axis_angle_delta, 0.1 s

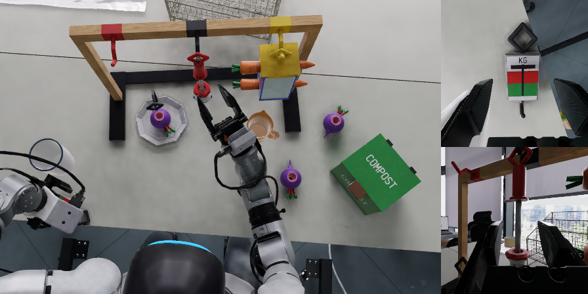R 373 5 187, 68 54 49, 62 -79 1, 38. L 143 307 48, -2 -7 -100, -92 38 -1, 67. Camera 86 -43 927, 24 2 -97, 10 -100 0

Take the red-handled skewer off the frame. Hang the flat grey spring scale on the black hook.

right position: 0.0 0.0 0.0; rotation: 0.91 0.26 0.32 0.1; gripper: 3.7
left position: 0.0 0.0 0.0; gripper: 6.8
